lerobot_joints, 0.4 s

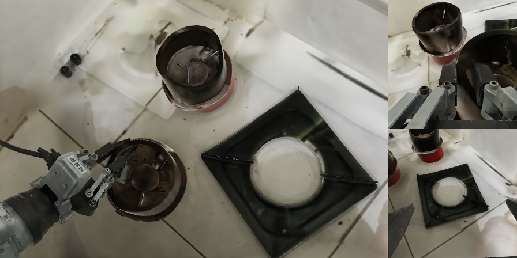R joints -126 54 45 123 20 -8 -21, 246 -244 255, 65 41 -64, 54 -84 0, 101. L joints 97 -65 -12 -104 4 2 4, 325 90 163, 76 -43 -50, -56 -81 -15, 15. Camera 182 -157 861, 25 21 -94, 22 -96 -16
{"right_j1.pos": -125.9, "right_j2.pos": 53.7, "right_j3.pos": 44.9, "right_j4.pos": 123.0, "right_j5.pos": 19.6, "right_j6.pos": -8.3, "right_j7.pos": -20.5, "right_grip.pos": 100, "left_j1.pos": 97.3, "left_j2.pos": -65.5, "left_j3.pos": -11.9, "left_j4.pos": -103.7, "left_j5.pos": 3.7, "left_j6.pos": 1.9, "left_j7.pos": 4.4, "left_grip.pos": 15}

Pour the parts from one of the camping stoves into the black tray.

{"right_j1.pos": -125.9, "right_j2.pos": 53.7, "right_j3.pos": 44.9, "right_j4.pos": 123.0, "right_j5.pos": 19.6, "right_j6.pos": -8.3, "right_j7.pos": -20.5, "right_grip.pos": 100, "left_j1.pos": 93.4, "left_j2.pos": -64.6, "left_j3.pos": -4.4, "left_j4.pos": -104.1, "left_j5.pos": 20.1, "left_j6.pos": 1.1, "left_j7.pos": 0.6, "left_grip.pos": 0}
